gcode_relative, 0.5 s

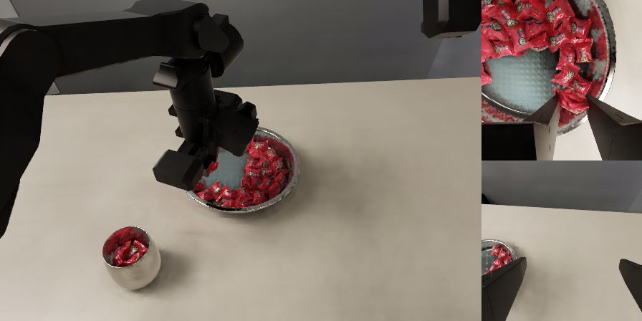R 351 -286 309, 78 0 -63, -1 -100 -1, 86. L 382 39 84, 9 -5 -100, -87 48 -10, 22. Camera 0 16 464, 71 -6 -70, -11 -99 -3

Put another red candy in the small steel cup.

T2 G91 G1 X-84.7 Y91.0 Z23.5 A2.2 B3.8 C10.7 S16.8
